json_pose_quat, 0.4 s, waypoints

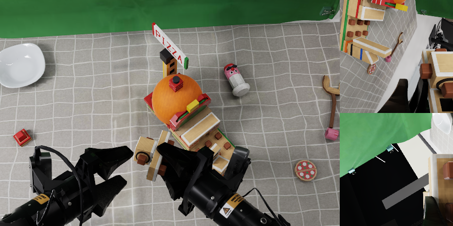R 282 37 275, 71 67 -20, -45 23 -86, 31. L 265 112 289, 54 -70 -46, 44 -23 87, 66. Camera 94 41 929, 38 -3 -92, -7 -100 0
{"right": {"position": [0.282, 0.037, 0.275], "rotation": [0.626, -0.614, 0.471, -0.099], "gripper": 0.031}, "left": {"position": [0.265, 0.112, 0.289], "rotation": [0.507, 0.775, 0.360, 0.114], "gripper": 0.066}}

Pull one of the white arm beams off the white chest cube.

{"right": {"position": [0.283, 0.037, 0.273], "rotation": [0.625, -0.616, 0.468, -0.104], "gripper": 0.018}, "left": {"position": [0.267, 0.107, 0.291], "rotation": [0.511, 0.772, 0.361, 0.109]}}
